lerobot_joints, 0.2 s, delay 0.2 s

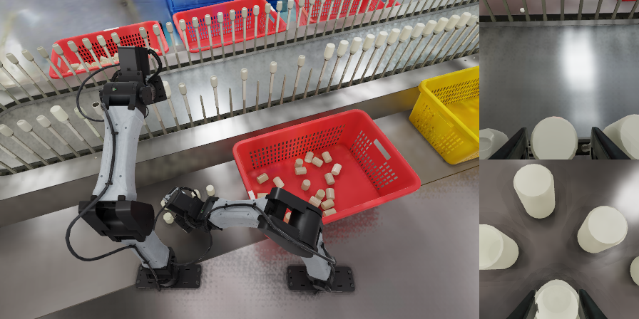R joints 69 113 70 -12 10 12, 196 205 36, 35 47 -81, 81 -58 2, 27. L joints 1 97 115 -58 -14 -11, 450 284 358, 75 25 -62, 32 -95 0, 43. Camera -116 -4 874, 54 3 -84, 2 -100 -2
{"right_j1.pos": 69.4, "right_j2.pos": 113.0, "right_j3.pos": 70.1, "right_j4.pos": -12.2, "right_j5.pos": 9.5, "right_j6.pos": 11.6, "right_grip.pos": 28, "left_j1.pos": 1.1, "left_j2.pos": 97.3, "left_j3.pos": 115.4, "left_j4.pos": -57.5, "left_j5.pos": -13.6, "left_j6.pos": -10.9, "left_grip.pos": 44}

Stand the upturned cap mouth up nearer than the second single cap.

{"right_j1.pos": 69.4, "right_j2.pos": 113.1, "right_j3.pos": 70.2, "right_j4.pos": -12.1, "right_j5.pos": 9.5, "right_j6.pos": 11.7, "right_grip.pos": 24, "left_j1.pos": 1.2, "left_j2.pos": 97.6, "left_j3.pos": 115.2, "left_j4.pos": -57.4, "left_j5.pos": -13.6, "left_j6.pos": -11.2, "left_grip.pos": 44}
